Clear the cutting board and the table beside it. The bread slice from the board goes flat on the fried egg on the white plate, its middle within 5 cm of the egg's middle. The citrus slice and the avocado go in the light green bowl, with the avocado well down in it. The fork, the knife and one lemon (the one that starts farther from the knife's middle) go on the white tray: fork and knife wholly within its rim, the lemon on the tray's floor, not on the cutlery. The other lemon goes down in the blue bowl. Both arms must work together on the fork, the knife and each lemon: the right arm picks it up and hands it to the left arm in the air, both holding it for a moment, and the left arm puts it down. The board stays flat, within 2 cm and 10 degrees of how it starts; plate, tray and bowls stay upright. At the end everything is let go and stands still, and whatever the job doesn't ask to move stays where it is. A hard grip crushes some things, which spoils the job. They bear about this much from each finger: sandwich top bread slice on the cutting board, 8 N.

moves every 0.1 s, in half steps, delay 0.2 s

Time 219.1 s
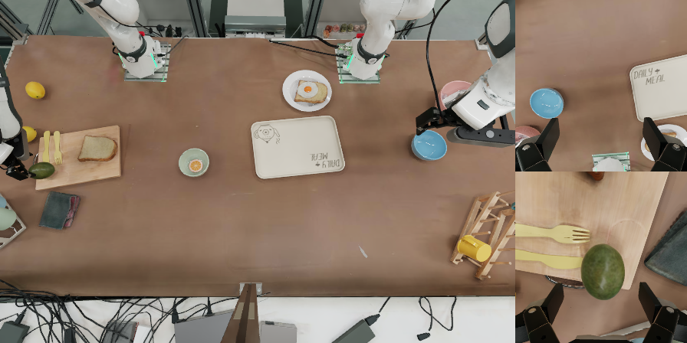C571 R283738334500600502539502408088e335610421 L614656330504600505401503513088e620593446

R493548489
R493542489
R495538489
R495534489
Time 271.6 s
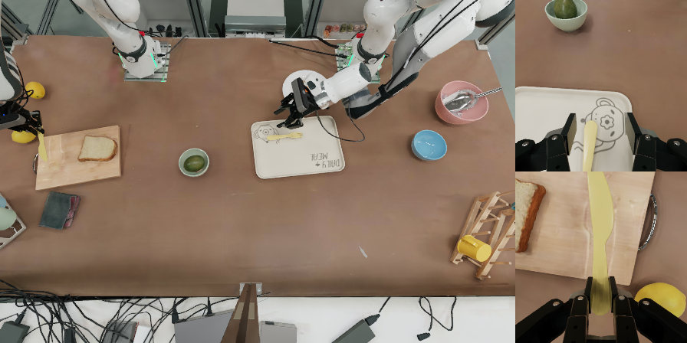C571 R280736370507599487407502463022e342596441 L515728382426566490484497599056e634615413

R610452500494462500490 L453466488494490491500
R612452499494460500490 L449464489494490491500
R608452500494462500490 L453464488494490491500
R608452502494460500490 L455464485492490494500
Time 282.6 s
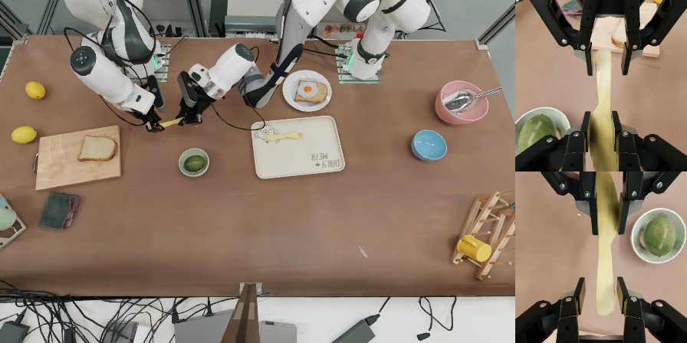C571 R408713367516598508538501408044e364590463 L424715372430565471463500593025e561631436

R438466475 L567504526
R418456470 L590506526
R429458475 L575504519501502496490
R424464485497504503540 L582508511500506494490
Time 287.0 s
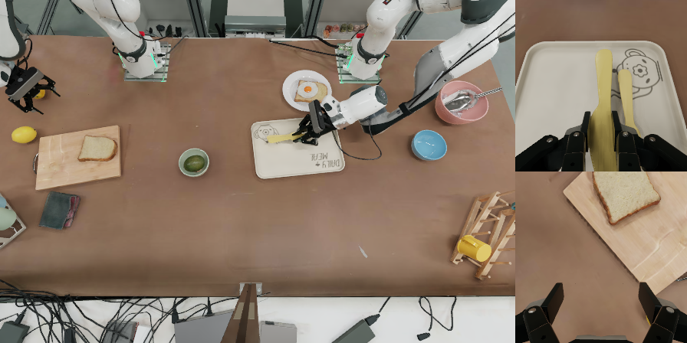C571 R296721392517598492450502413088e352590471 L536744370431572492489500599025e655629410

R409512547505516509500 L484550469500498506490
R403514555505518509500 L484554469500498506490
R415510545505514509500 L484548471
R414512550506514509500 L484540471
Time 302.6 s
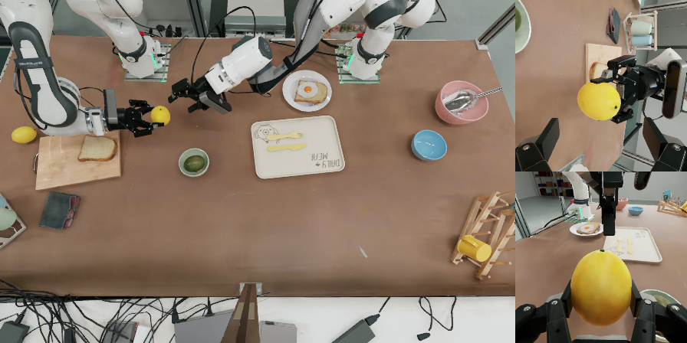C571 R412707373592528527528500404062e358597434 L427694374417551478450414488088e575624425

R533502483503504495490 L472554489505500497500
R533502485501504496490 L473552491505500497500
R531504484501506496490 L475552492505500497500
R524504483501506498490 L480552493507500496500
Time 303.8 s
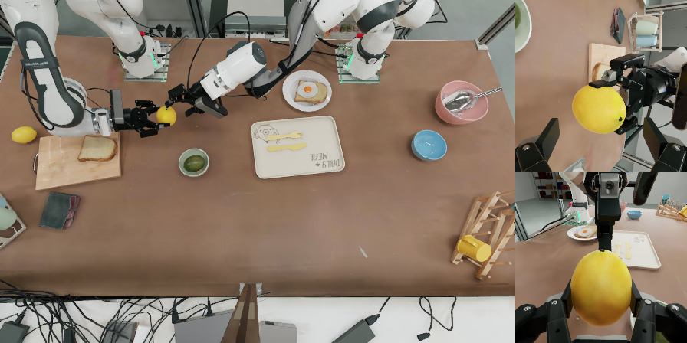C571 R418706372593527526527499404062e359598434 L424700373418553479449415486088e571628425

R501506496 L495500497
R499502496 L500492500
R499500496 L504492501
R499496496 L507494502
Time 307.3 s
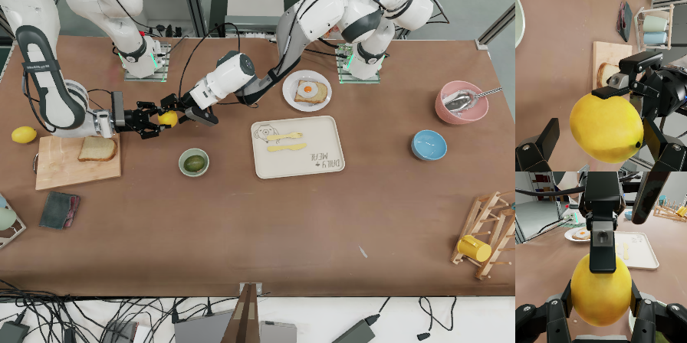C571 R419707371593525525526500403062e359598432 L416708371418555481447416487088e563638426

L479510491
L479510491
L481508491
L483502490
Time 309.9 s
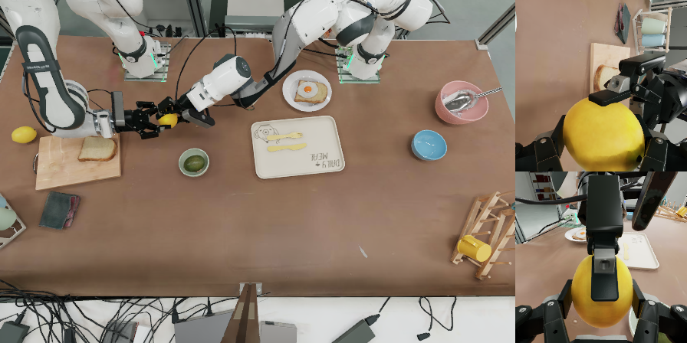C571 R419706371593525526527500404073e359598432 L413709369418554479448416486070e560642427

R447494481 L535490522
R421490476 L564490524499504502490
R401484471 L585488523497504503490
R395488470497504505500 L597490522487512499490
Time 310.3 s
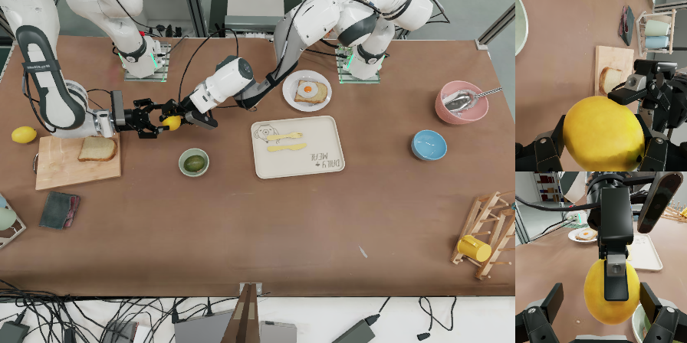C571 R418706372593525528529500404088e359598432 L416711369419554479447416486070e563640425

R397494472494504510500 L603492520481518497490
R406500475495502512500 L596494518478520494490
R408506481491500515500 L595494514476520494490
R405510486490498517500 L590492513474522495490
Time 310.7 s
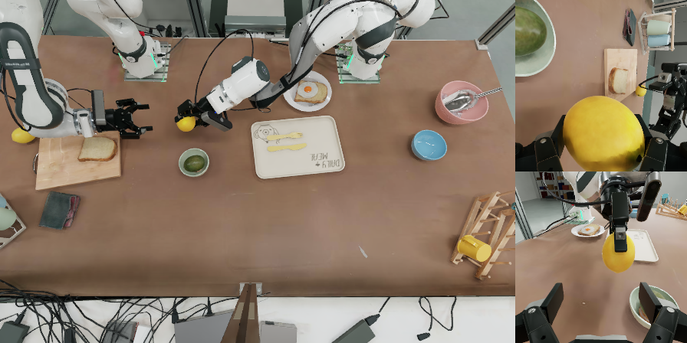C571 R403704370592528527528500404088e355598433 L430713368419555480445416494070e573634418

R399514488489498520500 L590490513474522495490
R420510488491500515500 L564484514481516499490
R418512489490500515500 L565482510481516499490
R413516490488498516500 L564480508477518500490
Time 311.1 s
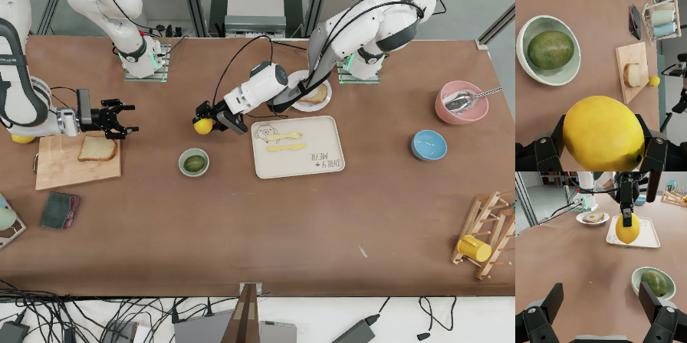C571 R391706370589536528531500405088e353598434 L445717368420557481441420510070e585630412

R402520491486498518500 L572480506475520498490
R420516488488500516500 L557478503479514499490
R416518487486500516500 L561478502479514499490
R410520489484498519500 L563476502475518500490
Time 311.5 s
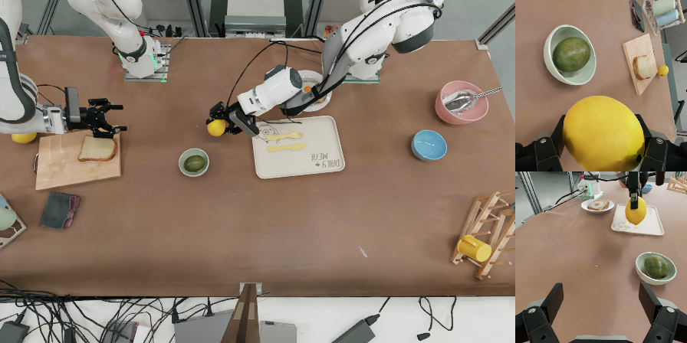C571 R379707371585543529533500406088e351598435 L457719367421558483439424523070e594628408

R400524489485498521500 L571474502473520499490
R418518487486500516500 L556472500480516501490
R416518487486500516500 L560472499477514500490
R410522489486498518500 L562472498475516500490
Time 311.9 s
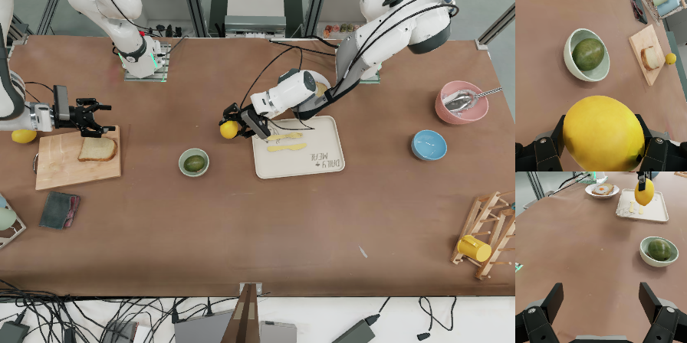C571 R368709371581551529535499406088e350597436 L468722366421559484439429536070e603627406

R398524490485496521500 L568474498473520499490
R416518489486498516500 L551470499478514502490
R414518488486498516500 L557470495477514500490
R408522489486496516500 L561470494475516500490
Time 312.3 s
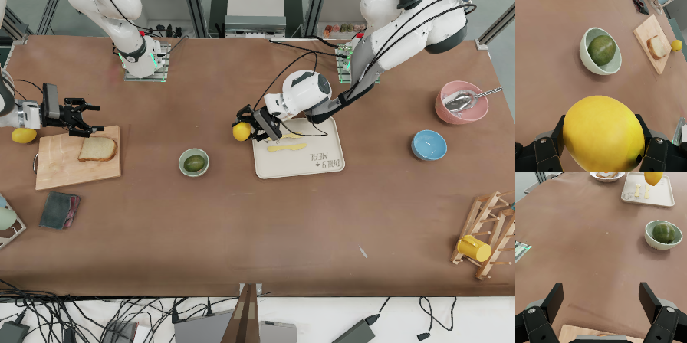C571 R356711372575559529536499407088e348597436 L480724365422561484441436548070e612625404

R398524490485496521500 L566470493471520499490
R416520489488496516500e480504501 L550468493477514500490
R412522488488496516500e477504500 L555470489477514500490
R408522489486496516500 L558472491475518498490
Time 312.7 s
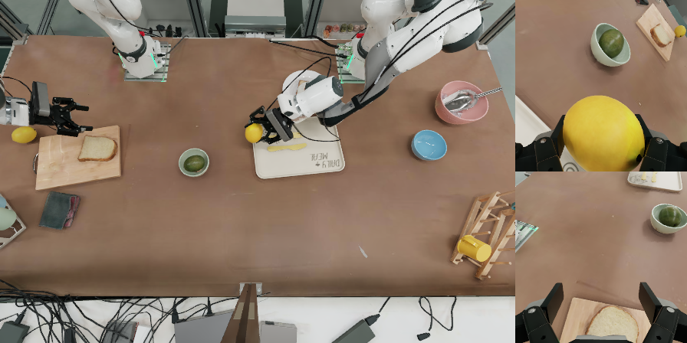C571 R345713372570566528538498408088e347597437 L491726365423561485443443560070e622625404

R397526488484496519500 L566472491470520498490
R418522489487496514500 L549470489477516498490
R416522489488496516500 L555472488477516498490
R410526489488494518500 L557472487475518498490
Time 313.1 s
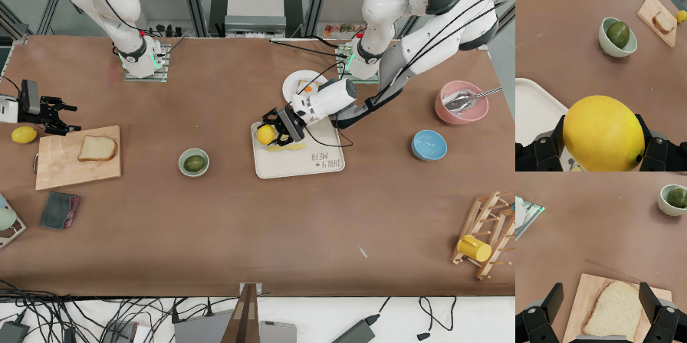C571 R333715373563573526540497408088e344597438 L503728364423562485447452570070e631625405

R398528490487494520500 L564474485470520498490
R414524490490494515500 L548472485475516500490
R411526491490494515500 L552474484475516500490
R402530491488494516500 L552474484475518500490
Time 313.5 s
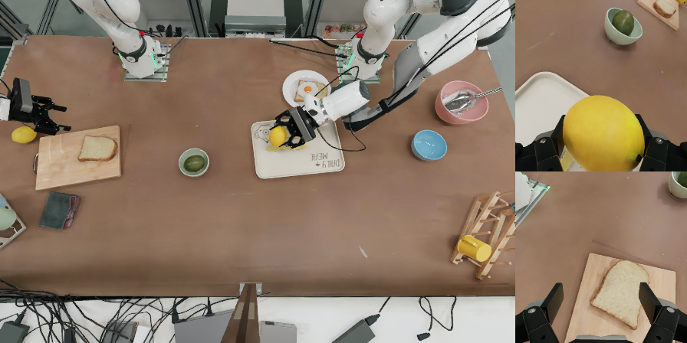C571 R322717373556579524542497409088e343597439 L515730363425564485452462579070e640624407

R390534490488494518500 L559474482471520499490
R411530491489496513500 L542470480476516502490
R408530489490494515500 L544472478476516504490
R406532488490494515500 L546474479474518505490
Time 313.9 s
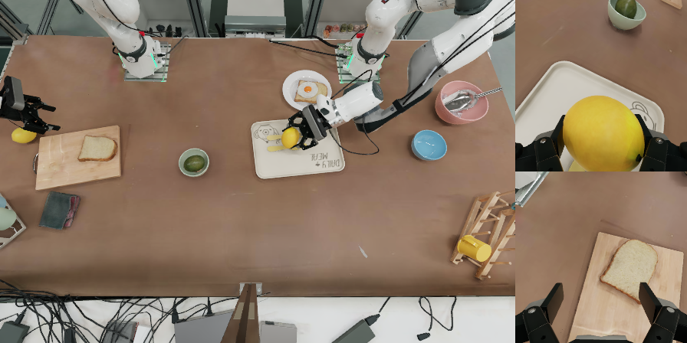C571 R310718374549585522544497410088e341597439 L527732362427566484457474587070e649624410

R395532487488492518500 L554474477472520505490
R416528487491494513500 L535470476477516508490
R414530488489496513500 L538470473477516508490
R408532487489494513500 L542470472475518509490
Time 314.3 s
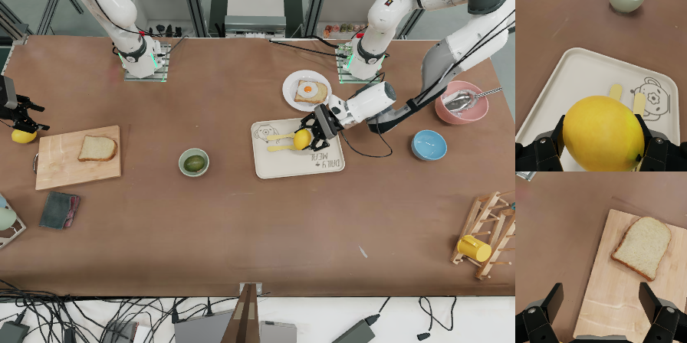C571 R298720375540589520547498412088e337598441 L539734361429569484464485592070e659625415

R399534486488492516500 L550472470471520508490
R417530485489494511500 L535466470476516511490
R415530485489496511500 L531470469476516511490
R409530485487494514500 L527474470474518511490
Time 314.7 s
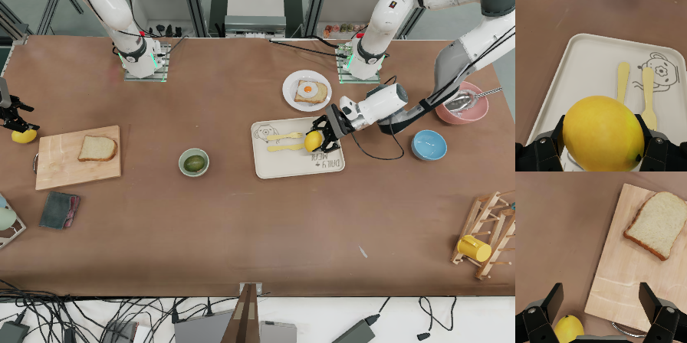C571 R286722376532593518549500413088e333599443 L550737361430570484473495596070e670630420

R399532486488492516500 L531480467472520510490
R419528484488494509500 L518476466476514511490
R415532485488494509500 L511480464480508511490e547562521
R409536485487494514500 L505486464484506510490
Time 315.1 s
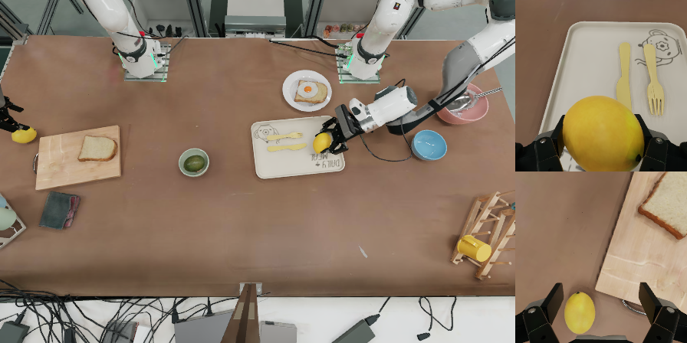C571 R274724376523596515551501414088e328600444 L559740361431570484482505598070e680636425

R398538484484492517500 L505498465486506510490
R421534484487494512500e446526514 L500494463486504510490
R430542486488494509500 L497502459489500511490e517552493
R434548485488496507500 L495510458490498511490
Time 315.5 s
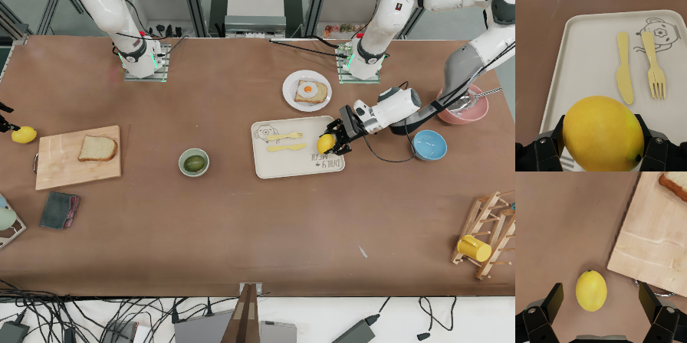C571 R262727377514598512553503415088e324602446 L563743361430570484487509599070e685641428

R435552482489496507500 L493514458490498511490
R452544482490498503500e440536514 L486502456489498511490
R464546483492498500500e438538516 L480498456489498513490
R473544482491502498500 L476494455489498513490
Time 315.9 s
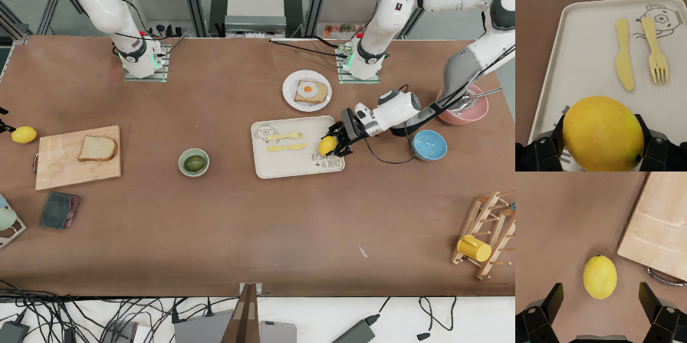C571 R254732377509599510555504417088e319604447 L566748361430570484487509599070e686644428

R476546481493504498500 L476494455489498511490
R479542483493504498500 L476494455489498511490
R482538480494502500500e447536518 L476492455490498511490
R485536481494502500500e447536525 L476490457490498511490
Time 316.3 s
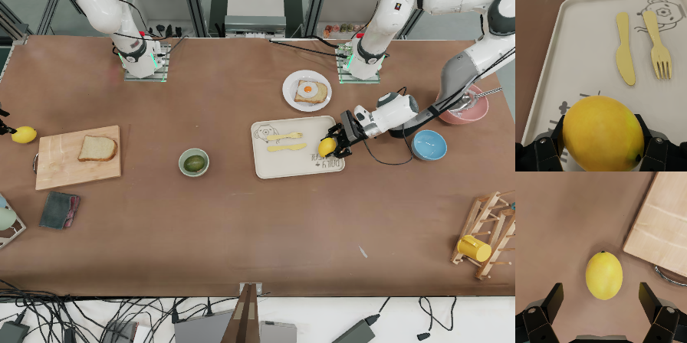C571 R252736378508599509556503417088e313607449 L566752361430569484487510599070e686646426

R485534481493504498500 L478488456490498511490
R485528483491504496500 L478492456490498511490
R485522483493504496500 L478498456490498511490
R487516481493504498500e466526519 L478498456490498511490
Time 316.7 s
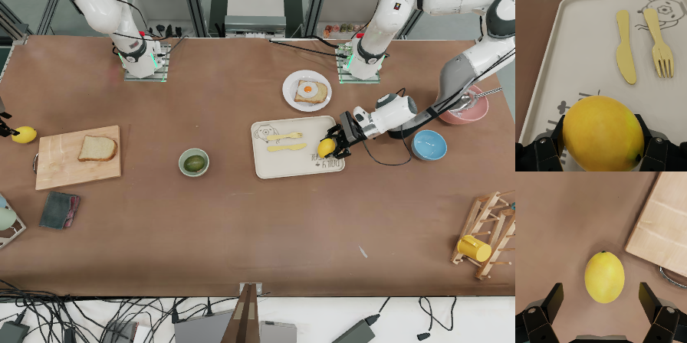C571 R251739377507599510557504418088e310609451 L566753361429569484487510599070e685647425

R490512480493504498500e469522516 L478498456492498508490
R493512481493504496500 L478496456492500508490
R493512488493504496500 L478496456494500508490
R491512490495504497500 L478496456494500508490
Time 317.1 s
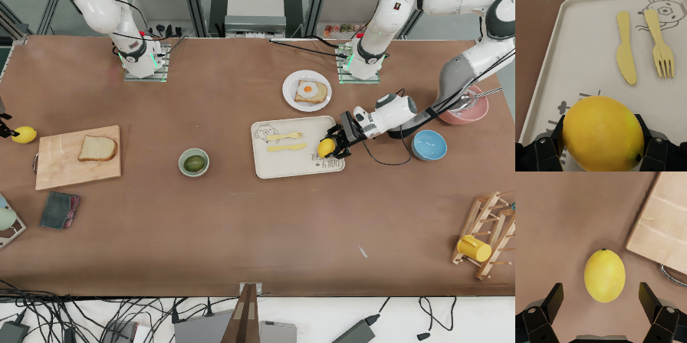C571 R251740377507599509556504417088e307611452 L566753361429568483487510599070e685648425

R494510491 L480496456494500508490e497534482
R498506492 L480496456494500508490e497534482
R500502494 L480496456494498508490
L480496456494498508490
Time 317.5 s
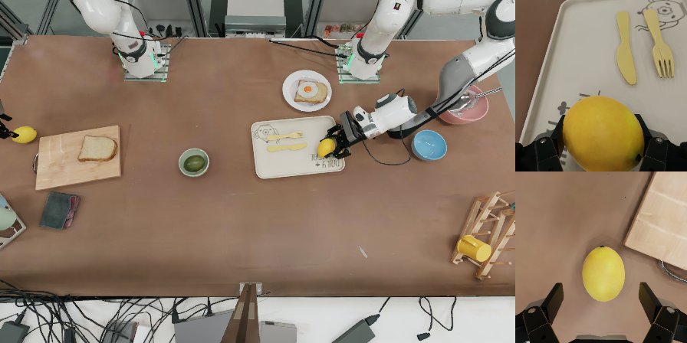C571 R249742376509599507555501416088e305613454 L566753361429568483487511599070e685648425

R500496500 L480496456496498507490e497534482
R501496502 L480496458496498507490
R499496504 L480496458496498507490
R499498504 L480496458496498507490
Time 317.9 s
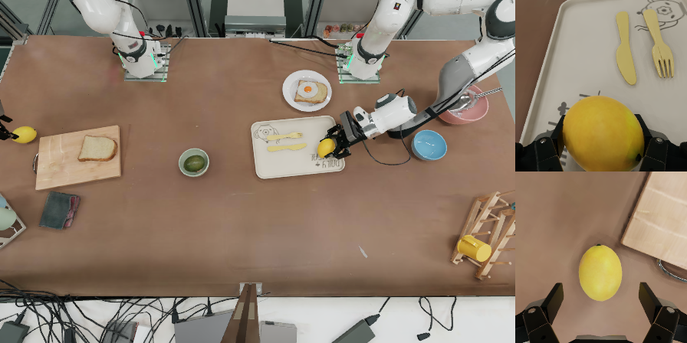C571 R250742375509599506555500416088e304613453 L566753361429568483488511599070e685648425

R502498506 L480496458496498507490
R502498506 L480496458496498507490
R502498506 L480496458496498507490
R502498506 L480496458496498507490
R500500500 L500500500500500500490
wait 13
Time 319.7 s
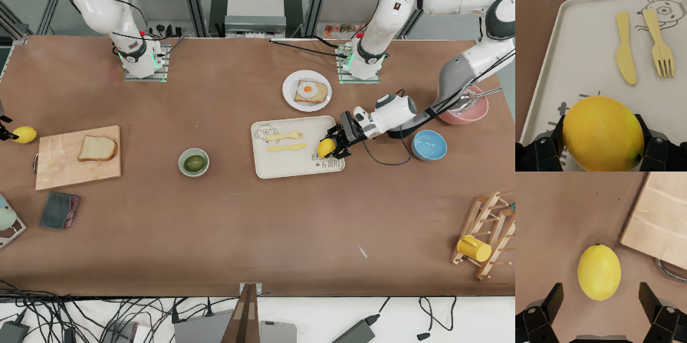C571 R250742374509599506555501416088e304613453 L566753361429568483488511599070e685648425

hold
hold
hold
R501518502 L500500500500500500518
R501536502 L500500500500500500518
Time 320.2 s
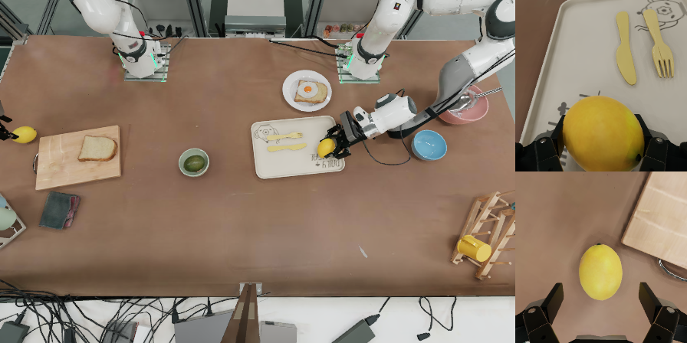C571 R249742375508599507555501416088e304613453 L566753361429568483488511599070e685648425

R503552503 L500500500500500500518
R504566501e457542511 L499496496498500501512
R505570497e450550515 L507474488
R506572492494500493500 L517458485
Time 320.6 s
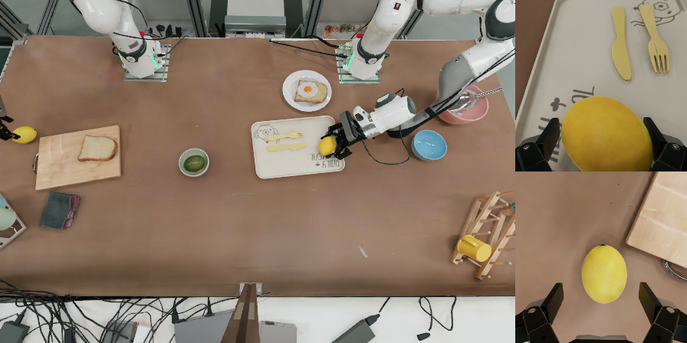C571 R249745376507599508555503417088e304614453 L567755363429569485488510599088e685648425

R507552488492502492500 L528444490
R505532486492502492500 L538436496
R501514487494502493500 L535426499
R500504485495502495500e474526526 L525424500
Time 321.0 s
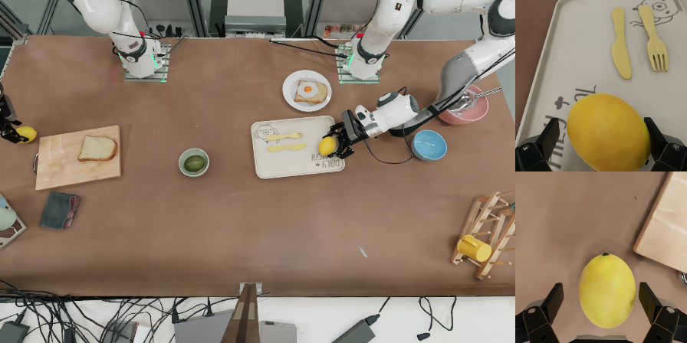C571 R250754377507599508555503417088e300618453 L569752363429569484489511599088e688647429

R500502485495500495500e472526528 L514428498
R501504487497502495500 L503444495
R500508494496502493500 L500452492
R499510496 L497456488
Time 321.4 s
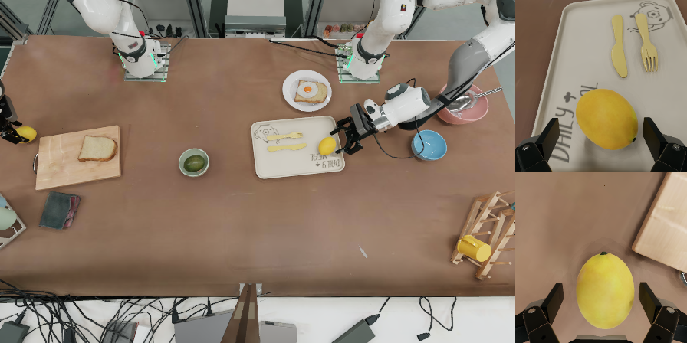C571 R250754376506600507555502417088e298620455 L574744364430569484488511599088e693645439

R499506496 L498456486
R501502496e485516512 L500456485
R501498498e489512513 L502456485
R502496499 L505458486
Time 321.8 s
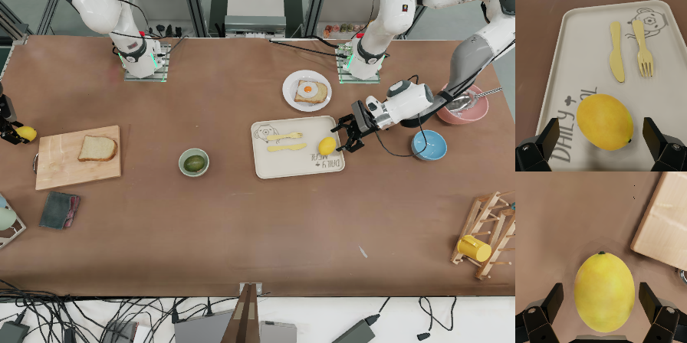C571 R249755376509599505555499416088e295622457 L573741365430569484489511599088e694645442

L505458486
L504462484
R501500504502500501460 L502468485
R502498501502500501460 L502472483
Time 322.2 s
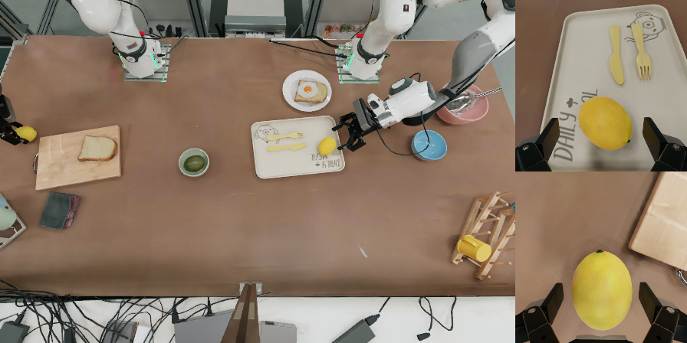C571 R249755375510599505555499416088e294624459 L574738365430569484489511599088e694644444

R502498501502500501460e494506510 L500476484
R502498499501500502460e494506510 L500476484
R502502499500500500460 L500476484
R502504501498500499460 L500478485
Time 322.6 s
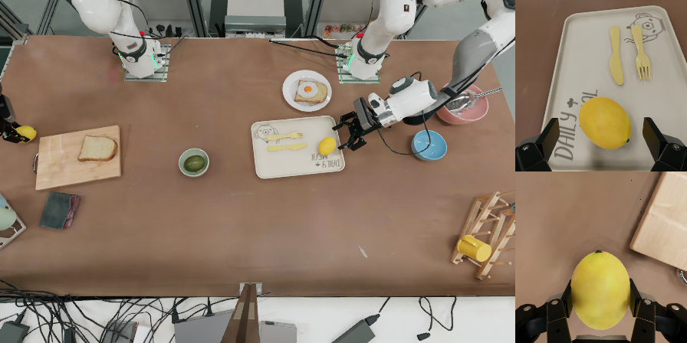C571 R249754375509599507555501416061e294624459 L574737365430569484489511599088e695644445

R501504502499500498460 L501486489
L500492494
L499498496
L496500499
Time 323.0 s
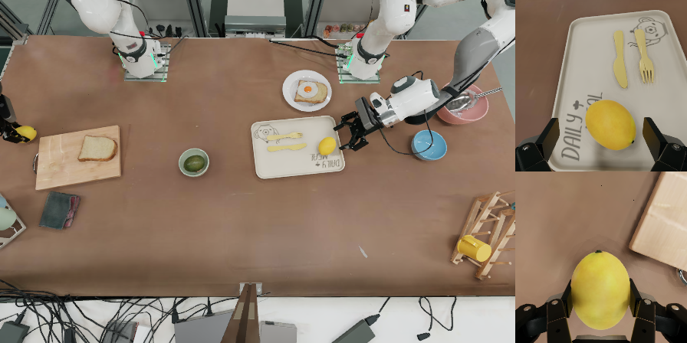C571 R249755375509599506554500416061e293625460 L574734363429569483488512599088e695643446

L496500499
L496500499
L496500499
hold
hold
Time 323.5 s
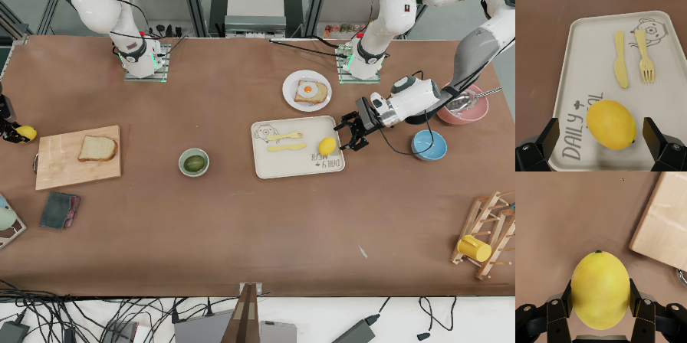C571 R250755375509599506555500416061e293625460 L574734363429568483488512599088e695643446

hold
L503502497
L503504497
L503504497
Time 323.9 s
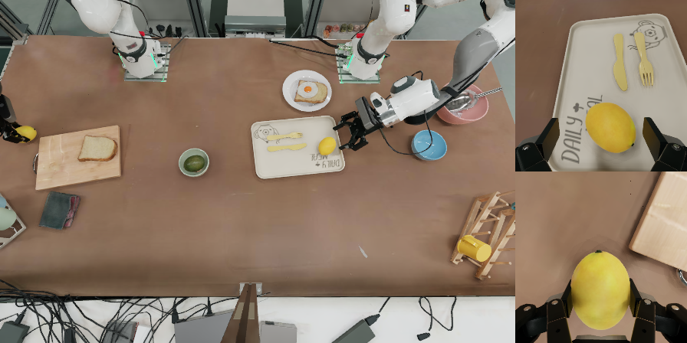C571 R250755375509599506555500416061e293625460 L574734363428568483488512599088e695644446

L503502497
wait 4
R500476500 L474494503507494502500
R500452500 L448486506514488505500
R500426500 L419478507522482506500
